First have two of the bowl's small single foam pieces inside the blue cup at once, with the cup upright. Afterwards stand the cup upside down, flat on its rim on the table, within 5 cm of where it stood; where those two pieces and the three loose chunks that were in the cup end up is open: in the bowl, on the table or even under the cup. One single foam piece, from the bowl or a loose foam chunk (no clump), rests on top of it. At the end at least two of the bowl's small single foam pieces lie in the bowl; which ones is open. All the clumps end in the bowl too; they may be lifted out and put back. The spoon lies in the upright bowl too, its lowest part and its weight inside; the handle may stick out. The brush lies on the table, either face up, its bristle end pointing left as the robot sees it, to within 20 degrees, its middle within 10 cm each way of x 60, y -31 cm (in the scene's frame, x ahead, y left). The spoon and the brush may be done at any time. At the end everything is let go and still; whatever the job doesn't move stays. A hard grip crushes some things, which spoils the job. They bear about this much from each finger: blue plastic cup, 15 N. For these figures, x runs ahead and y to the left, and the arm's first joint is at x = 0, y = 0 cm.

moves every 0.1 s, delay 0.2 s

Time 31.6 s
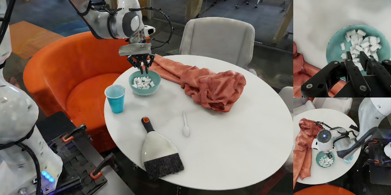C542 R497644450519598497403519516021e433511370

R514519511497504497500
R513518510497504497500
R512518510497503497500
R512518509497503497500
R510517507497503498500
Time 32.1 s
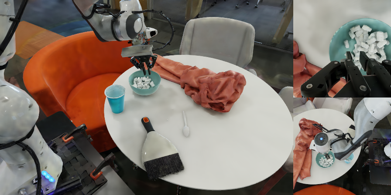C542 R501647453521598495404522520021e435515374

R509515506497503498500
R508513505498502499500
R507511504498502499500
R506511503498502499500
R506511503497502499500
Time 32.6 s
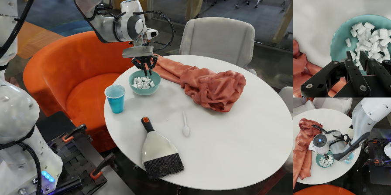C542 R502649454522597495405523521021e436516376

R505511502497502499500
R504508502
R502505502
hold
R499498500
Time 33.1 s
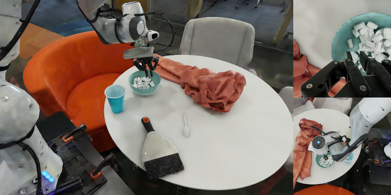C542 R503652454523597492405524522021e437518378

R498497499
R498497499
R498498498
R498498498
R498498498
R498498498
R498498498
R498498498
R498498498
R498499498
R498499498
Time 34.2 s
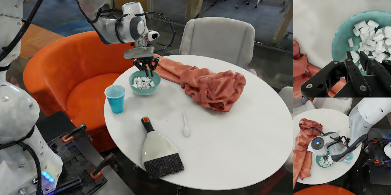C542 R504652455523597492406524522021e437519379

R498500498
R499500498
hold
hold
hold
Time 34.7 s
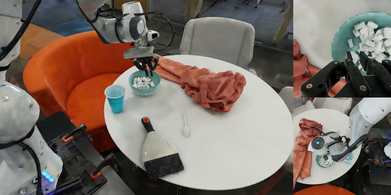C542 R503652454523597491405524522021e437519379

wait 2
R501509500501492500500
R502517500501485500500
R504525500501479500500
R506530500501476501500
R509536501502482501500
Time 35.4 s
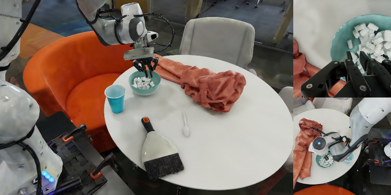C542 R503653454524597493404525515021e437519379

R510537503502488501500
R510535505502493501500
R509531507502495501500
R509524508502496500500
R511520510502497500500
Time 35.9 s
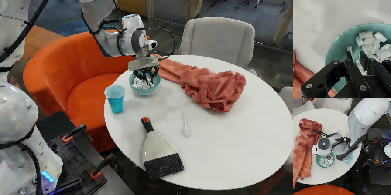C542 R504663451524597496403524499021e441522380

R512518510502497500500
R513517510
R514517510
R513516510
R512513510
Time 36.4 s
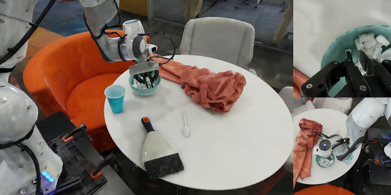C542 R504668451523597497403523498021e443525382

R511511510
R509511510
R508513510
R508513510
R508512510
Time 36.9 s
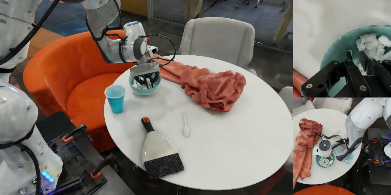C542 R504670451523597497403523497021e443526383

R509510510
R509509510
R509508510
R508508508
R506506505
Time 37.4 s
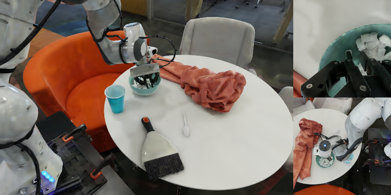C542 R504671452523597498403523497021e444527384

R504504502
R502501500
hold
R499498499
R498498499
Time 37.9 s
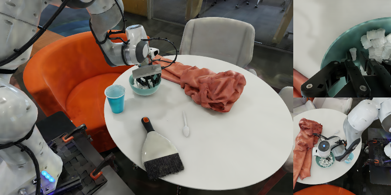C542 R507673454524597499403524496021e445530385

R498498499
R498498499
R498498499
R498498499
R498498499
R498498499
R499498499
R499498498
R499498498
R499498498
R499499498
R499499498
